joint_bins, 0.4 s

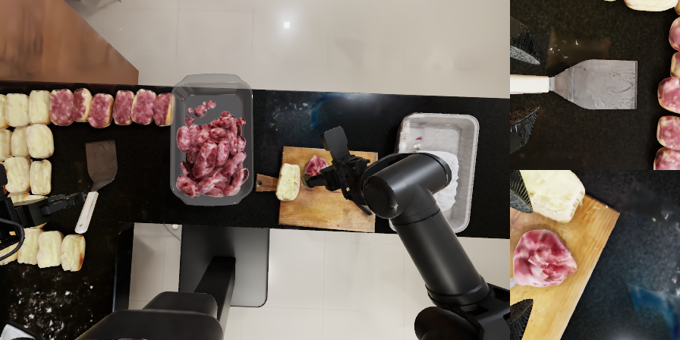R joints -79 -79 80 -107 -98 74 -12, 386 -387 80, 16 8 -98, 42 -91 -1, 95. L joints -95 107 -97 -137 150 45 69, 273 360 142, 24 4 -97, 17 -98 0, 51. Camera 336 -182 803, 5 1 -100, 4 -100 0

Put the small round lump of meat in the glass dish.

127 127 129 128 129 129 129 255 128 128 128 128 128 128 128 141
